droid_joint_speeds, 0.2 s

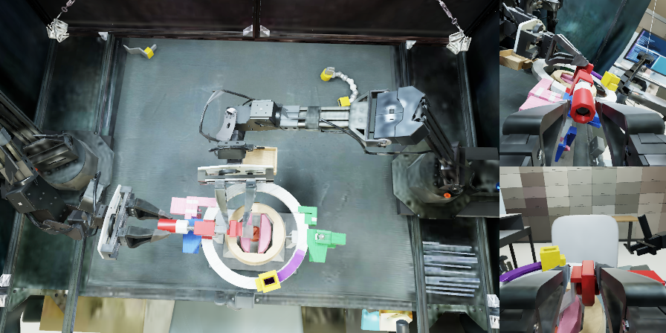R joints -8 36 -16 89 100 -109, -160 23 262, -100 -6 4, -6 100 -4, 24. L joints -62 -16 62 112 70 -165, -167 163 238, -3 -100 1, -91 3 41, 27. Camera -254 -10 1008, 27 1 -96, 4 -100 0

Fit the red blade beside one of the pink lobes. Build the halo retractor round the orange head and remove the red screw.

[0.01, -0.02, 0.01, -0.01, -0.01, 0.01, 1.00, 0.09, 0.03, -0.03, 0.08, -0.06, -0.03, 1.00]
